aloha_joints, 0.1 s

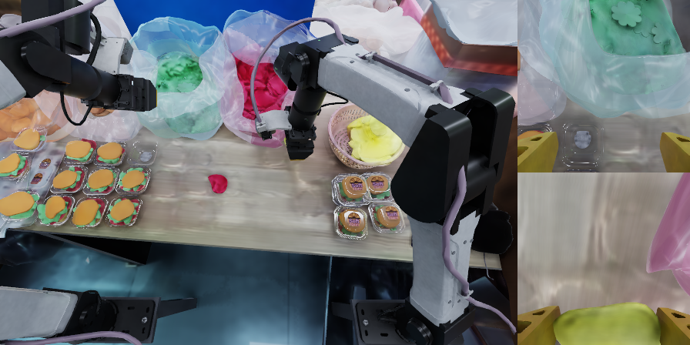R joints 28 130 117 -76 -6 -68, 387 -87 89, -4 10 -99, 99 11 -3, 61. L joints -6 94 82 -43 -1 -2, 426 274 202, 57 -3 -82, -5 -100 0, 67. Camera 53 -3 569, 46 0 -89, 1 -100 1
[-0.099, 1.637, 1.425, -0.751, -0.018, -0.035, 0.71, 0.483, 2.277, 2.039, -1.326, -0.099, -1.188, 0.64]

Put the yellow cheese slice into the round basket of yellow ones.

[-0.099, 1.637, 1.425, -0.751, -0.018, -0.035, 0.72, 0.399, 2.209, 2.028, -1.356, -0.057, -1.185, 0.59]
